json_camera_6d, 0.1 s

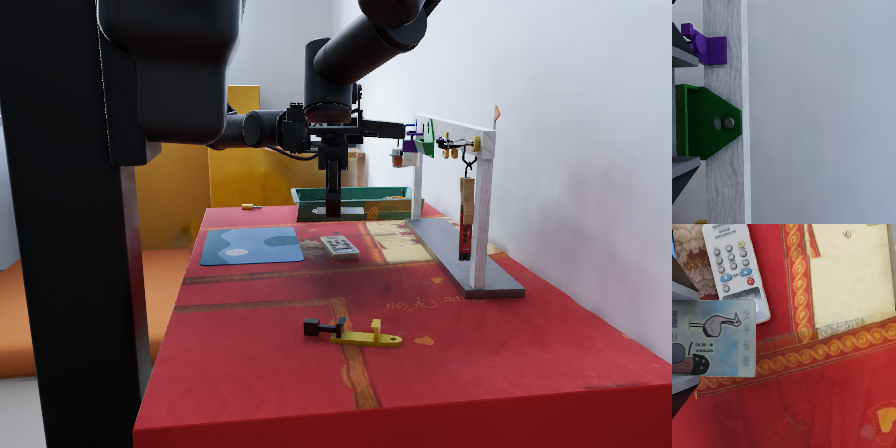R -4 -31 1052, 0 97 24, -2 24 -97, 55. L 129 -194 1159, 100 1 8, 7 24 -97, 67. Camera 334, 0 -97 -24
{"right": {"position": [-0.004, -0.031, 1.052], "rotation": [1.000, 0.004, -0.018, -0.019, 0.244, -0.970], "gripper": 0.055}, "left": {"position": [0.129, -0.194, 1.159], "rotation": [0.026, -0.971, -0.237, 0.074, 0.238, -0.968], "gripper": 0.067}}

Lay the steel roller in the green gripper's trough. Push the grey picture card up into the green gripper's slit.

{"right": {"position": [-0.004, -0.031, 1.052], "rotation": [1.000, 0.006, -0.019, -0.019, 0.245, -0.969], "gripper": 0.049}, "left": {"position": [0.137, -0.195, 1.155], "rotation": [0.019, -0.971, -0.237, 0.074, 0.238, -0.969], "gripper": 0.060}}
